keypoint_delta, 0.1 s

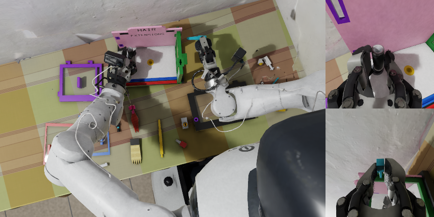R 132 1040 331, -26 0 97, 8 100 2, 13. L -131 1106 304, 29 25 92, 96 -3 -29, 21. Camera 1185, -1 100 8, 100 1 0

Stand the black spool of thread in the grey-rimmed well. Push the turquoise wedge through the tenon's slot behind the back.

R498504515499513500494487498 L498501500480501506519499494
